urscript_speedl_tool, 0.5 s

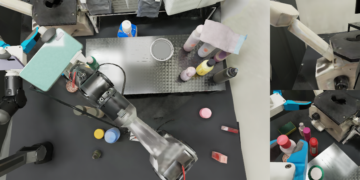R -268 591 199, -57 69 45, 63 1 78, 34. L -507 647 370, -11 1 99, 99 13 11, 157. Camera 855, -1 99 15, 100 1 0

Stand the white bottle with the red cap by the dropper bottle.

speedl(in_tool([-0.127, -0.262, -0.022, 0.45, -0.01, -0.40]), a=5) # right
rq_move(217) # right
speedl(in_tool([0.000, 0.000, 0.000, 0.00, 0.00, 0.00]), a=5) # left
rq_move(0) # left
